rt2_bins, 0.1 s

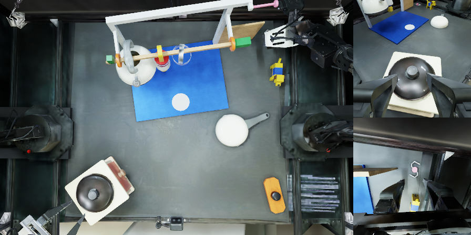R 321 -344 67, 35 6 -93, 15 -99 -1, 50. L -221 285 185, 61 -60 -52, -70 -71 -1, 46. Camera 3 -10 870, 6 1 -100, 0 -100 -1

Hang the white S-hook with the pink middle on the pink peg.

0 128 127 125 127 129 128 49 128 128 128 128 128 128 65
